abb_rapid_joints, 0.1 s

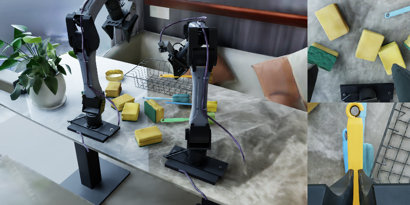R joints 27 108 97 -68 -35 -80, 317 10 156, -12 58 -80, 94 33 10, 4. L joints 10 86 110 -88 6 10, 274 266 306, 45 -3 -89, -3 -100 2, 87. Camera -791 -494 757, 75 42 -52, 48 -87 0
T_ROB_R: MoveAbsJ [27.5,108.2,97.5,-68.3,-34.9,-80.1], vmax, fine, tool0;
T_ROB_R: g_MoveTo 3.9;
T_ROB_L: MoveAbsJ [10.3,85.9,110.4,-88.2,6.3,9.8], vmax, fine, tool0;
T_ROB_L: g_MoveTo 87.0;

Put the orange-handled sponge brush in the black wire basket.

T_ROB_R: MoveAbsJ [30.4,113.1,103.0,-62.9,-31.5,-68.2], vmax, fine, tool0;
T_ROB_R: g_MoveTo 0.4;
